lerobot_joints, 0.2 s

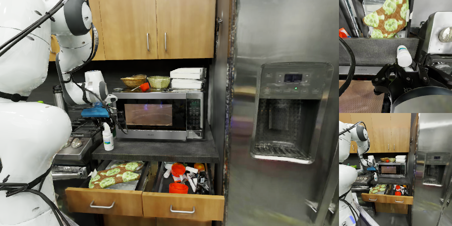R joints 24 22 10 -121 -14 156 19, 523 349 114, 18 9 -98, -44 90 0, 51. Camera -137 -482 498, 81 51 -27, 52 -85 -2
{"j1.pos": 23.8, "j2.pos": 22.4, "j3.pos": 9.9, "j4.pos": -121.3, "j5.pos": -14.3, "j6.pos": 155.6, "j7.pos": 18.9, "grip.pos": 59}

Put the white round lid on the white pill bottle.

{"j1.pos": 24.2, "j2.pos": 24.3, "j3.pos": 9.6, "j4.pos": -119.9, "j5.pos": -14.6, "j6.pos": 156.0, "j7.pos": 19.2, "grip.pos": 12}
